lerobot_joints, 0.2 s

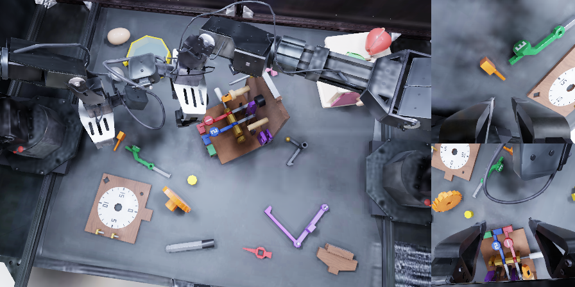R joints -15 32 -26 23 68 -36, 71 100 141, -28 36 -89, 94 29 -18, 67. L joints 20 -15 54 -17 60 -4, 3 282 64, -30 5 -95, -82 -52 23, 18. Camera -128 -18 718, 23 4 -97, 13 -99 -1
{"right_j1.pos": -15.5, "right_j2.pos": 32.3, "right_j3.pos": -26.5, "right_j4.pos": 23.3, "right_j5.pos": 67.8, "right_j6.pos": -36.2, "right_grip.pos": 99, "left_j1.pos": 19.6, "left_j2.pos": -15.1, "left_j3.pos": 53.6, "left_j4.pos": -16.7, "left_j5.pos": 59.9, "left_j6.pos": -3.7, "left_grip.pos": 27}

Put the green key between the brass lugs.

{"right_j1.pos": -15.5, "right_j2.pos": 32.3, "right_j3.pos": -26.5, "right_j4.pos": 23.3, "right_j5.pos": 67.8, "right_j6.pos": -36.2, "right_grip.pos": 100, "left_j1.pos": 8.9, "left_j2.pos": -14.7, "left_j3.pos": 51.6, "left_j4.pos": -10.6, "left_j5.pos": 56.9, "left_j6.pos": -8.5, "left_grip.pos": 27}
